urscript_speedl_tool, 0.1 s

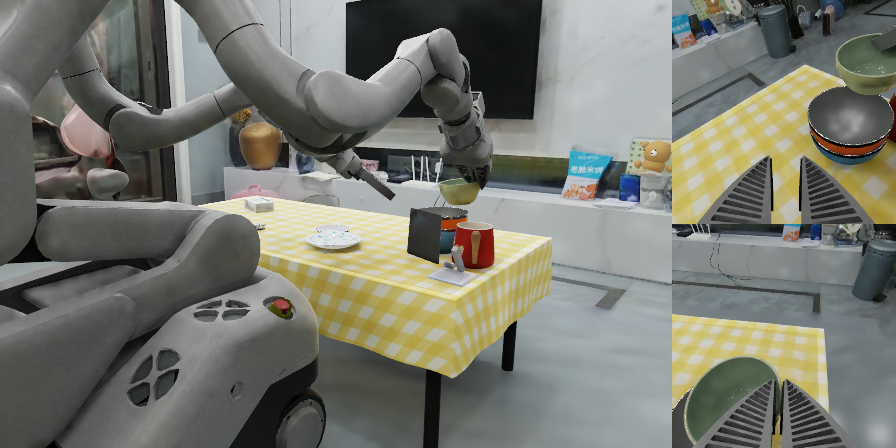R 321 166 1178, 39 64 67, 86 1 -51, 6. L 124 203 1282, 72 61 32, 25 20 -95, 28. Camera 338, 0 22 98, 100 0 0

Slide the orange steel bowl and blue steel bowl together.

speedl(in_tool([-0.004, -0.018, 0.004, 0.02, 0.01, 0.02]), a=5) # right
rq_move(255) # right
speedl(in_tool([0.051, 0.065, 0.129, 0.15, -0.18, -1.04]), a=5) # left
rq_move(192) # left
